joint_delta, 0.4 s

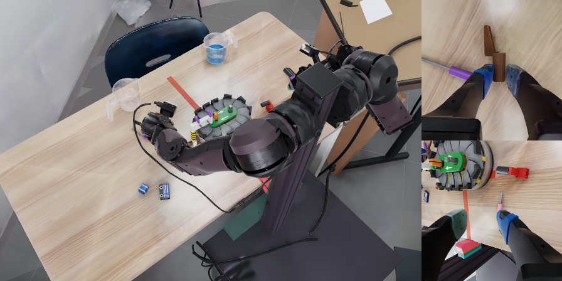R joints -21 27 31 109 74 4 -71, 223 -208 163, 43 53 -73, -4 -80 -60, 31. L joints -52 -23 62 32 -20 -36 19, 396 179 28, 35 -24 -91, -82 -55 -17, 14. Camera -261 462 1105, 43 -31 -85, -59 -81 0

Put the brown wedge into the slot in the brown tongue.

R539459400584467393501489 L526362482733397488567486
